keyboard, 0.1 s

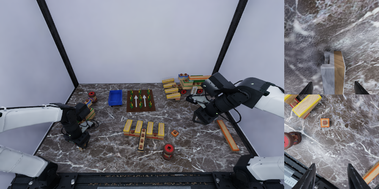R 243 461 375, -25 91 32, 79 0 62, 42. L -325 630 345, -2 100 -4, 92 0 -38, 57. Camera 660, -1 65 76, 100 1 0

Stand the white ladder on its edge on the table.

R> x1 L> r1
